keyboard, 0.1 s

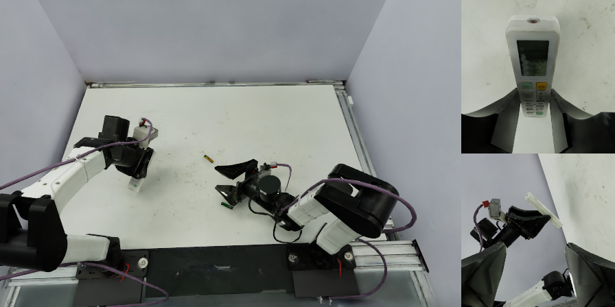R -27 750 407, -72 21 66, -3 95 -32, 69. L -292 779 448, 18 89 42, 89 2 -45, 36. Camera 867, 0 83 55, 100 -1 0

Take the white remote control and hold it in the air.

R> x1 L> d6 r1 w2 i3 e3 x36
